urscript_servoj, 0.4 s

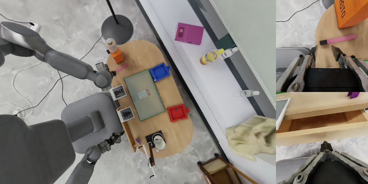R joints -92 67 -7 78 29 12 29, 182 -183 -67, 67 0 -74, 1 -100 0, 0. L joints 50 -46 24 -100 -110 -46 -88, 284 322 63, 2 37 -93, 100 -2 1, 46. Camera 411 54 841, 2 6 -100, 93 -37 0
servoj([-1.6116, 1.1688, -0.1179, 1.3700, 0.5049, 0.2018, 0.5077]) # right
rq_move(255) # right
servoj([0.8690, -0.7959, 0.4166, -1.7495, -1.9195, -0.8044, -1.5282]) # left
rq_move(123) # left

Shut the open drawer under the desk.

servoj([-1.4785, 1.2449, -0.1212, 1.1507, 0.4554, 0.3804, 0.4492]) # right
rq_move(122) # left
